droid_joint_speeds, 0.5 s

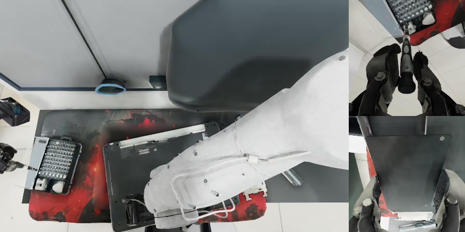R joints 26 -103 -46 -113 13 12 40, 194 10 65, 0 0 -100, 98 19 0, 77. L joints -38 4 40 -120 2 -8 -83, 264 398 198, -7 -4 -100, -55 -83 8, 16. Camera 187 9 760, 33 1 -94, 0 -100 -1

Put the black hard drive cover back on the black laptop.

[-0.36, -0.13, 0.21, 0.23, -0.17, 0.18, 0.33, 0.50, 0.00, 0.00, 0.00, 0.00, 0.00, 0.00, 0.00, 1.00]
